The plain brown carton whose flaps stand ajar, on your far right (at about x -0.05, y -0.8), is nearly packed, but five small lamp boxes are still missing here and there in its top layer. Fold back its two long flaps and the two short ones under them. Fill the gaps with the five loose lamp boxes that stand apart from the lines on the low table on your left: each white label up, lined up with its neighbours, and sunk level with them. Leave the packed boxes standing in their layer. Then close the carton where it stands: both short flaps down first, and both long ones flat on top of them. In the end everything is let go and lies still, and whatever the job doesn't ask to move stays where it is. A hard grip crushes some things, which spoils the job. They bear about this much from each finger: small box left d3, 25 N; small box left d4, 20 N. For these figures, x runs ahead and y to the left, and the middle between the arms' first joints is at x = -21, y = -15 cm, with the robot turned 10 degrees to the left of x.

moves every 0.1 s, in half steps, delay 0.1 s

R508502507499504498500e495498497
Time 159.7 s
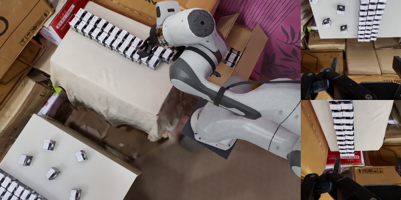C577 R494740355459587526447501415087e614697262 L403745196463590523449501414088e537698133

R526508526495514497500e482492487
R556516550489528493500e462482474
R583524569483542488500e441472468
R610528576479552486500e425466468
R631530574474560487500e415464471
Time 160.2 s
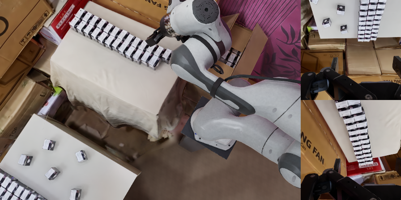C577 R509744365471592526427496432087e605694257 L403745196463590523449501414088e537698133

R652530565473566488500e407464477
R665530549470568488500e403464488
R670528530468570489500e404464502
R670526510468570492500e410466513
R662522491471568495500e421470520
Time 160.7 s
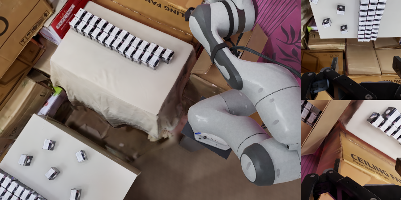C577 R551753378492599510401493492087e582685254 L403745196463590523449501414088e537698133

R646520475472562497500e430476525
R625516467475554497500e444478529
R599510467479544499500e457482529
R569506471484534500500e472488523
R541502480492520499500e484494513
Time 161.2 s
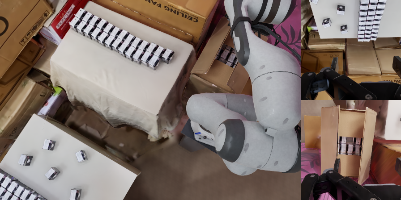C577 R585758371494599490410499544087e566679260 L403745196463590523449501414088e537698133

R512500493497506500500e495498504
hold
hold
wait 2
R505528509502500499460 L503526513500494497485
R512556518502500496460 L504550527499488493485
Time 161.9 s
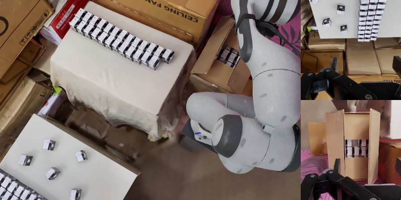C577 R588759369493599488413500549084e565678262 L403747196463590523450502413085e536697134

R516576523503500495460 L503564539499486493488
R518570522503500495460 L500558536498488494500
R516564520503500495460 L505556532501488494500
R516566520503500495460 L505558535501486494500
R516568523503500495460 L503558536501486494500
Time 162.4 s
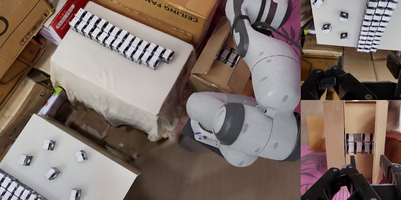C577 R592777375498600491413503549033e565675270 L405763205467593518462504408072e531690139

R518568522503500495466 L503558536499486493500
R519566521503500495476 L503558533499488493500
R518568522503500495486 L503558533499488493500
R516566520503500495500 L503558536501486494500
R516568520503500495500 L503558536499486493500
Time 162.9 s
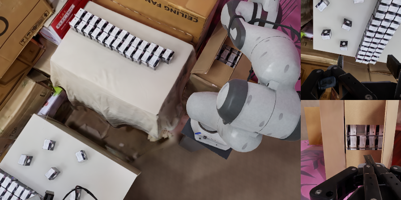C577 R596793380502600493413505549000e567672282 L406777213471595514472505404072e522682146

R516566520503500495500 L505558535499488493500
R518566522503498495500 L503558533499488493500
R516566520 L503556536501486494500
R515568519503500497500 L503558536501486494500
R512568511 L502558534498488494500
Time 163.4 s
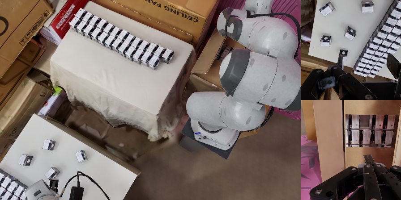C577 R599811385505600495413507548000e569671300 L407793221476597510485506401072e507674157

R505570506 L502558532499488493500
R513556497 L502556534499486493500
R522544492 L501558533499486493500
R537508483 L502558534498488494500
R542484476 L500558536499488496500
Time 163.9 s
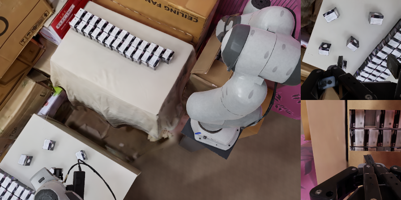C577 R604825384506600496413507548000e572673313 L409810230483598506499506400072e487671171

R549466471 L502558534499486496500
R551462467 L502560534499486493500
R555470466 L501558533499488493500
R556476465500500497500 L502558534499488493500
R559486465 L503558533501486494500
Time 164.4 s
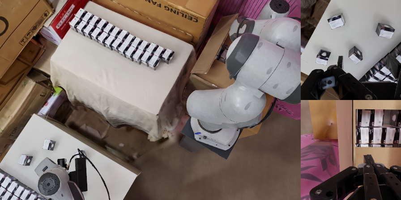C577 R617817377506600497413507549000e573672305 L410824238488599504510505401073e467674180

R559492465 L502558534501486494500
R558502467 L502560534499488493500
R557508469 L503560536498488494500
R545516477 L502558534498488494500
R535516482 L501558533499488496500
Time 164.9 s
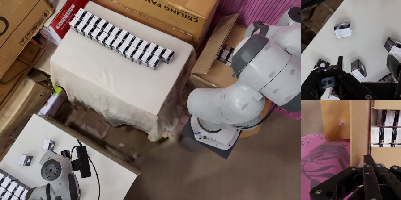C577 R632817369507600496413508549000e575672303 L412840246494600502523503403073e448684189

R488514502505502509500 L501558533501486494500
R451510516508506519500 L502560534499486493500
R429510524509506524500 L502560534499488493500
R434508520508506522500 L501560533499488493500
R437510517509506521500 L502562524499492496500
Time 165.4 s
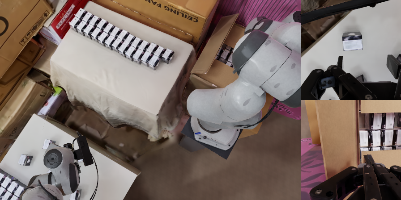C577 R622820371492600501415493553000e575672306 L413857255501600501536500407073e438696200

R434510520509508521500 L501564517500494497500
R434510520509508521500 L499538508
R437510520509506521500 L498510504
R437510520509506521500 L494492499
R437512520508506522500 L499496498
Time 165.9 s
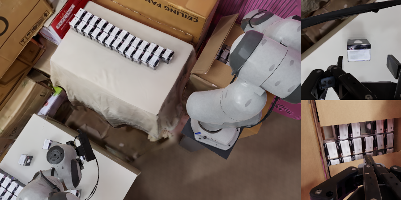C577 R607822375475596509422474557000e574672307 L413865258503600501538500408073e434704206

R437512520508508522500
R439512520509508521500
R445512521507506515500
R449512523503504510500
R455502523
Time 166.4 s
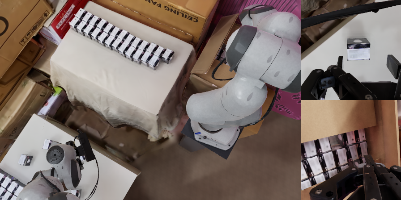C577 R590825380459590517431458559000e573673312 L413865257503600501538500408073e434704206

R456490525503500500500
R454480526508502501500
R452478523511504501500
R470488514508502501500
R476496512507502499500
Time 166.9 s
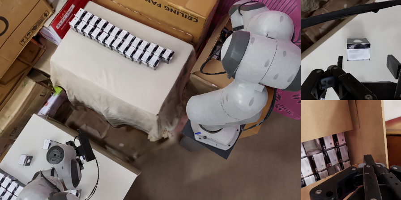C577 R578821387458588522433453557000e571672310 L413865257503600501538500408073e434704206

R477498513508502501500
R473498514510502500500
R479498509508502501500
R489498506
R493500503
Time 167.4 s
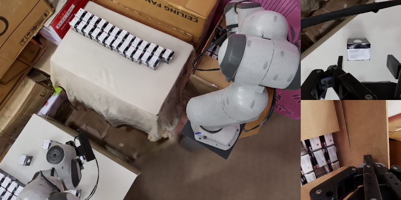C577 R572820390457586529434449555000e569672310 L413865258503600501538500408073e434704206

R489500506503502500500
R488502507
R489504506504500499500
R489504506
R494504505
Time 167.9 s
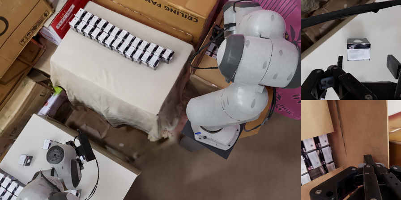C577 R569820392457585531435447554000e569672310 L413865258503600501538500408073e434704206

hold
hold
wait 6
R521518491506508495500 L496524501
R543538483512514493500 L491546502
R551552474514514492500 L491562505500498500500
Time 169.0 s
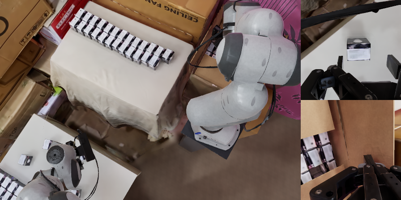C577 R572823391460585535435447555000e568673313 L413868257503600500538499408073e433706207

R550546483514512492500 L491558505
R547542488515512490500 L493544503
R547544485515514490500 L495540504
R550546483514514492500 L498532501
R550544486514514492500 L498526501
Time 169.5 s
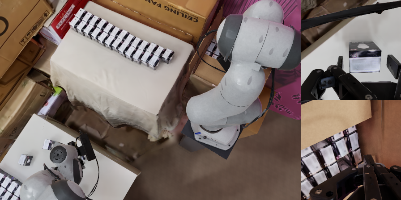C577 R587837385474582551438446557000e571678327 L412882258503600500539499408073e430717214

R547542488514512492500 L498510501501498502472
R544542488512512490500 L498502501501498502472
R536538500508508494500 L501498502500500500476
R529534510506504495500 L502498499500500500486
R522530524 L502498499500500500495
